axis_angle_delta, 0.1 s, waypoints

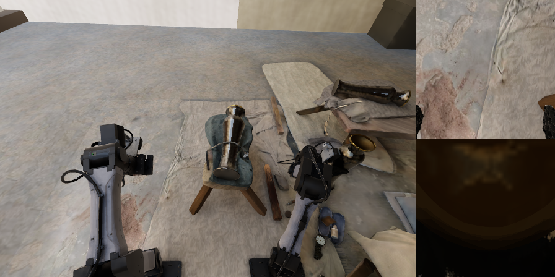R 359 -589 170, -26 -96 7, -96 26 0, 75. L 278 277 301, 48 0 -88, 2 -100 1, 94. Camera -115 28 870, 68 -1 -73, -2 -100 0

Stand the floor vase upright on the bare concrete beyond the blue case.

right position: 1.2 -0.1 -2.0; rotation: -0.32 0.30 0.90 5.3; gripper: 3.5
left position: 0.0 0.0 0.0
